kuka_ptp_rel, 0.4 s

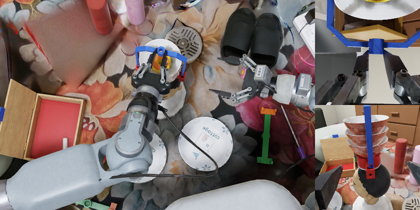R joints -37 14 -46 99 57 36 -25, 393 -160 353, 48 86 -18, 87 -49 0, 89. L joints 15 -44 54 -132 109 -12 60, 451 -24 457, 81 -43 -40, 45 89 -3, 20. Camera 118 64 1436, 21 -5 -98, -24 -97 0

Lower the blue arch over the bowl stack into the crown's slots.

R: GRIP(90.3)
L: PTP_REL {A1 0.87, A2 -0.06, A3 0.81, A4 1.06, A5 1.59, A6 1.01, A7 -0.79}
L: GRIP(0.0)
